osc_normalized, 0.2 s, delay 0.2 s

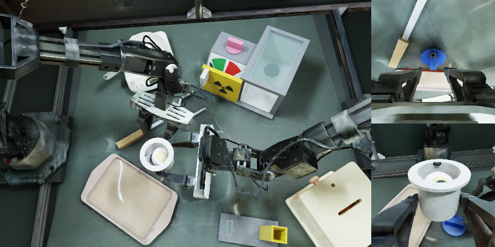R -77 93 152, 14 98 -11, 99 -14 1, 53. L -3 124 63, -44 23 -87, -46 -89 0, 38. Camera -222 9 732, 36 5 -93, -3 -100 -7

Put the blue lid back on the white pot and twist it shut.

[-0.018, -0.254, -0.074, -0.269, 0.010, 0.178, -0.36, -0.041, 0.023, -0.079, 0.000, 0.000, 0.000, -0.22]
